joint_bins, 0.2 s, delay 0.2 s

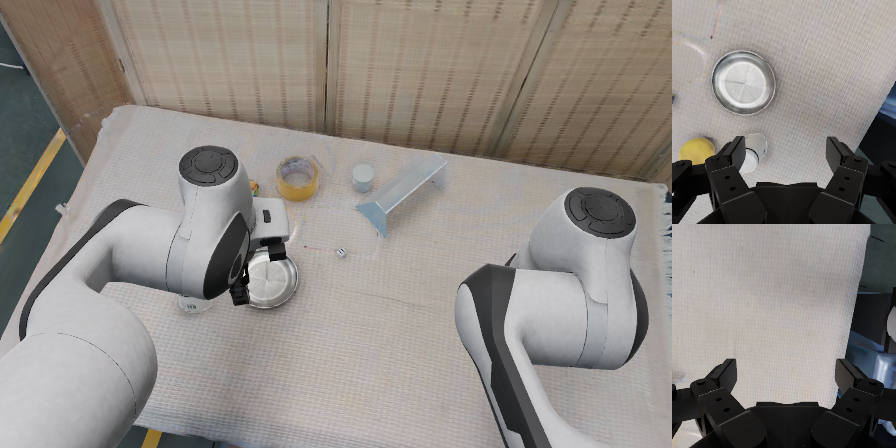R joints 0 -40 -1 -153 -1 113 45, 336 -253 314, 0 -1 -100, -100 0 0, 85. L joints 0 -20 -11 -148 -3 129 21, 406 173 243, 1 2 -100, -96 -27 -2, 71. Camera 27 -3 1116, 49 2 -87, 8 -100 2

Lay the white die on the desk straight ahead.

128 128 128 128 128 128 128 255 129 142 123 136 130 134 109 132
